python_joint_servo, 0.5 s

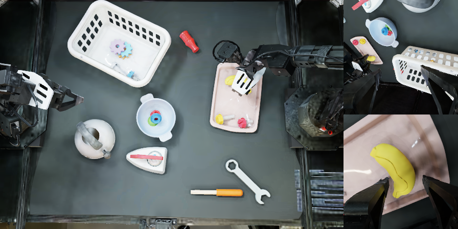R joints -29 -2 51 0 40 8, 116 -257 21, 1 0 -100, 81 -59 1, 51. L joints -2 -45 41 3 62 115, 8 223 250, 1 -51 -86, 48 76 -45, 60. Camera -200 -29 998, 21 1 -98, 1 -100 -1
right.servo_j([-0.515, -0.041, 0.893, -0.004, 0.693, 0.134])
right.gripper.move(0.051)
left.servo_j([-0.039, -0.784, 0.724, 0.050, 1.087, 1.999])
left.gripper.move(0.060)

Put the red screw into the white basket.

right.servo_j([-0.519, -0.048, 0.899, 0.001, 0.700, 0.132])
right.gripper.move(0.055)
left.servo_j([-0.046, -0.776, 0.711, 0.050, 1.098, 1.989])
